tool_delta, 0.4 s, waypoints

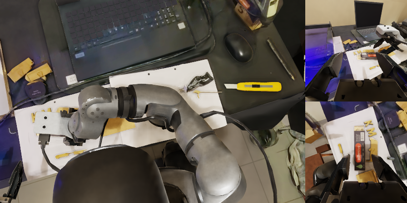R -212 674 81, -49 87 3, 5 -1 100, 51. L -328 588 -5, 11 28 95, 99 -4 -10, 80. Camera 736, 0 97 22, 100 0 0

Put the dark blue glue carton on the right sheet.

R481496530501500500501 L500500500500500500500
